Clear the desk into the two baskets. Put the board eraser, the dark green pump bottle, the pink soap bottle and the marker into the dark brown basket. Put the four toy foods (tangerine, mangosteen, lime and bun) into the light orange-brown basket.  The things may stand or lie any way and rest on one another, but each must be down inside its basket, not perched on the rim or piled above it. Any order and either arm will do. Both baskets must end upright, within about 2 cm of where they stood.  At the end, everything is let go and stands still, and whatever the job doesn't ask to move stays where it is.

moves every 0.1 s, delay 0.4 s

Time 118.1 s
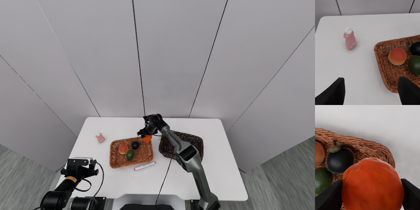C548 R483714365473596509587520545066 L413682312500562579600502498065

R490527476500490491490
R492529481499493492490
R495523487499495495490
R495519493500497497490
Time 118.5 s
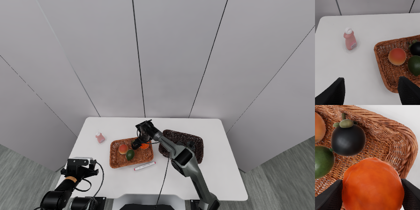C548 R478720354485599508581507558066 L413682312500562579600502498065

R495516496
R494514498502498500490
R494512499503498500490
R494510500503498501490
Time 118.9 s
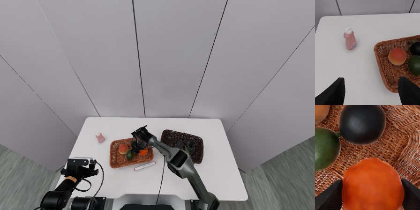C548 R476728347493600504576503564066 L413682312500562579600502498065

R494509501503499501490
R495509502503499501490
R495510502
R495510502
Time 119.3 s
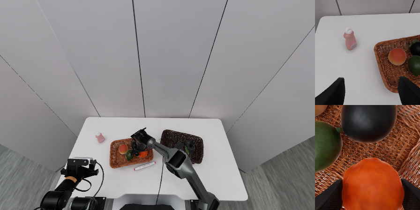C548 R475732345494600503575503566066 L413682312500562579600502498065

R496507502
R497503502
R497503502
R497502502
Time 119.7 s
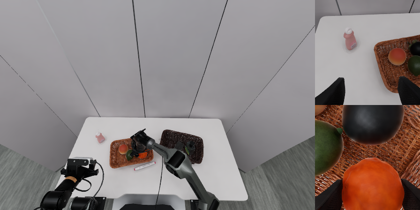C548 R474735345494600503575503566066 L413682312500562579600502498065

R497502503
R497502502
R498502502
R499502502
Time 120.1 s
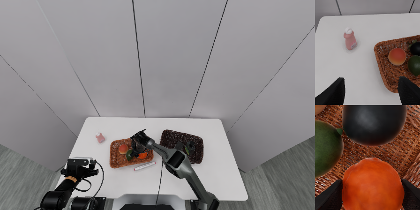C548 R474736345494600503575503567066 L413682312500562579600502498065

hold
hold
hold
hold
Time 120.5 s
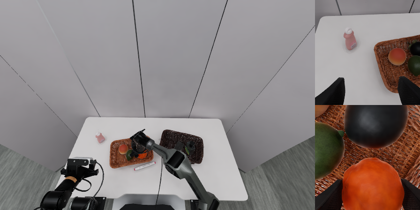C548 R474736345493600505574502567066 L413682312500562579600502498065

hold
hold
R500501500500500500521
R500501500500500500521
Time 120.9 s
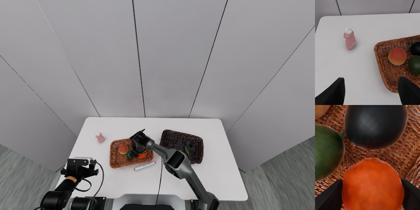C548 R473736346493600505574502567066 L413682312500562579600502498065

R501501500500500500517
hold
R500496500
R499496500
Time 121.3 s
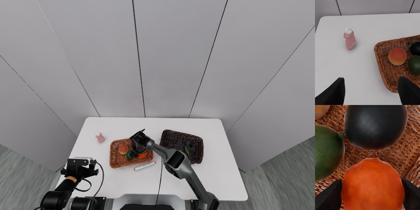C548 R473737346493600506574502567076 L413682312500562579600502498065

R500496500
R500482497500499500500
R500468494501497500500
R500460488505491497500
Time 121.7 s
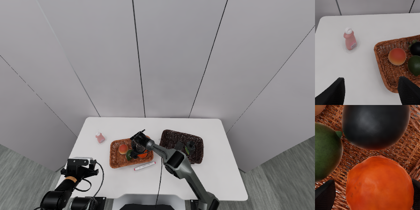C548 R474738345493600505574501567085 L413682312500562579600502498065

R499458482510486495500
R499466479513481493500
R501475478513479492500
R503485477513479491500
R503489478513478491500
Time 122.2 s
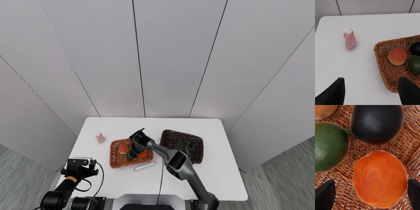C548 R473729344493599508572499570085 L413682312500562579600502498065

R501493478513478491500
R499496478512477492500
R499500479511477492500
R499503480511477492500
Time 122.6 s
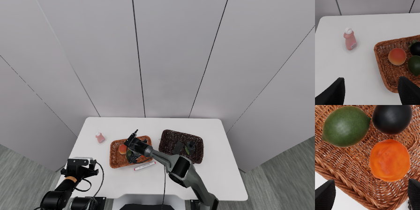C548 R473721336499598521554483582085 L413682312500562579600502498065

R500506481510477491500
R500508481510477491500
R499509481509477491500
R499510482509476492500
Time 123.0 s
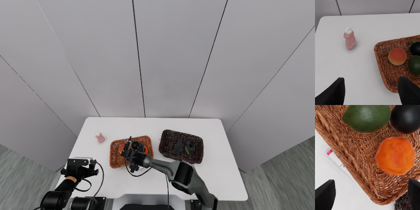C548 R474721329502594533530468590085 L413682312500562579600502498065

R499510483508478493500
R499509485506481494500
R499507487505485495500
R499504491503489496500
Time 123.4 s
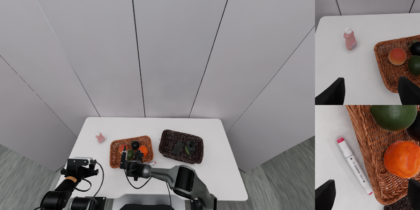C548 R474724322502591542504458591085 L413682312500562579600502498065

R499503493502492497500
R499503493501494498500
R500504493501495498500
R500505492501495497500
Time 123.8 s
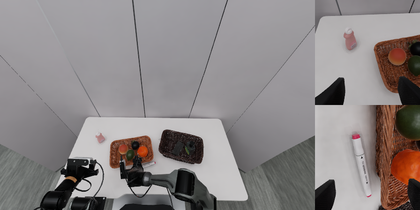C548 R475728317500588548483453587085 L413682312500562579600502498065

R500505492501495497500
R500504494501496498500
R500504496501497498500
R500503498
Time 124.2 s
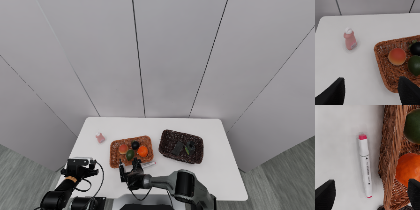C548 R475729315499587549477452585085 L413682312500562579600502498065

R500502499
R501502499
R500503499
R501503499
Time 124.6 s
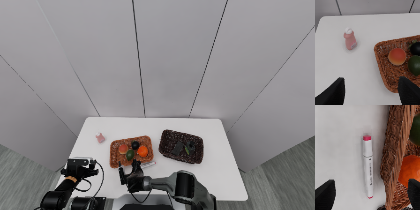C548 R474729314499587549474452584085 L413682312500562579600502498065

R501502499
hold
hold
hold
R499509504500500500460
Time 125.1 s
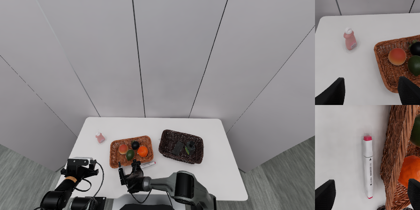C548 R475730314499587550473452583085 L413682312500562579600502498065

R498517509500500500460
R498525513500501500460
R499527516500501500477
R500526518500502500489
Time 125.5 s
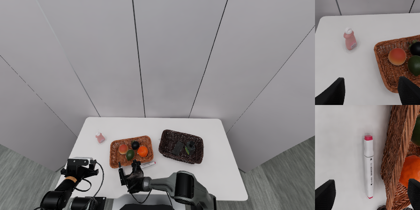C548 R475730314499587550473452583078 L413682312500562579600502498065

R500522516
R500514512
R499510511
R498508510
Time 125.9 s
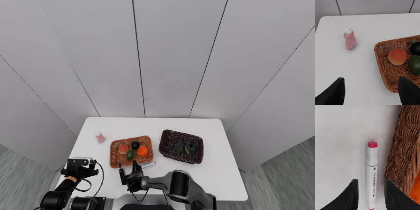C548 R474738316499587550470452583030 L413682312500562579600502498065

R498508509
R498506508500502502500
R497505508500502503500
R497504508500502503500
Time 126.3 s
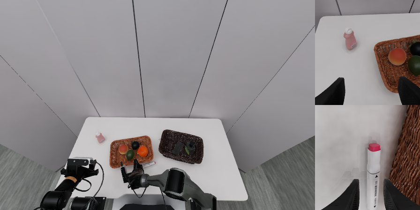C548 R474744320500587550470453583029 L413682312500562579600502498065

R498505508500502502500
R498505508
R498502506
R499502506500502502500
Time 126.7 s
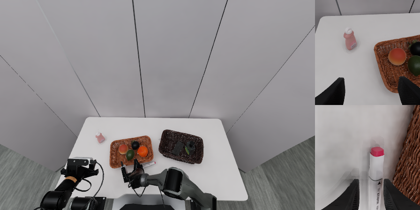C548 R474747321499587549469453583029 L413682312500562579600502498065

R500502504500503502500
R500502504500503501500
R501502503
R501502503
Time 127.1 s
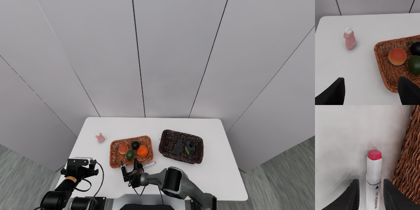C548 R474747322499587550469452582029 L413682312500562579600502498065

R501502503
R501502502
R501502501
R501502501
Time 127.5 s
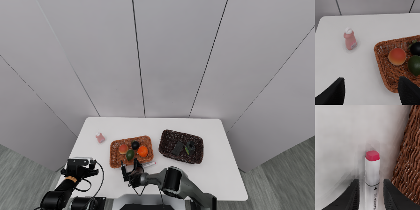C548 R473747323498587550470452582029 L413682312500562579600502498065

R501502500
R501502500
R502501499
R501491494
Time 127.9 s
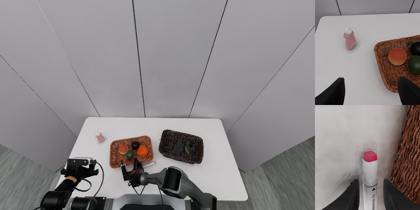C548 R473747323498587550472452583029 L413682312500562579600502498065

R501481488
R508473484496500503500
R516465483493501506500
R521464485490502510500
R520467487488503513500
R518472491488503514500
